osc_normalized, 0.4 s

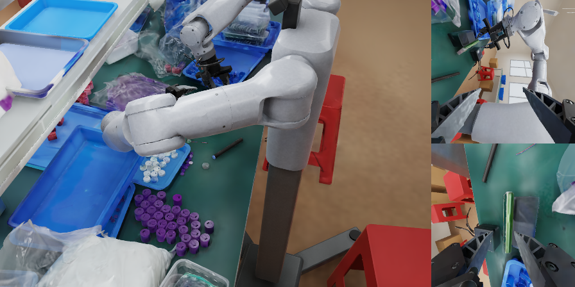R 291 -277 101, -40 2 -92, 92 -2 -40, 39. L 288 4 260, -50 -86 -12, -1 -14 99, 81. Camera -85 931 1024, 23 -69 -68, -95 -32 0

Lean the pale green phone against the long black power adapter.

[0.096, 0.004, 0.225, 0.005, -0.002, -0.003, 0.03, 0.000, 0.000, 0.000, 0.000, 0.000, 0.000, -1.00]
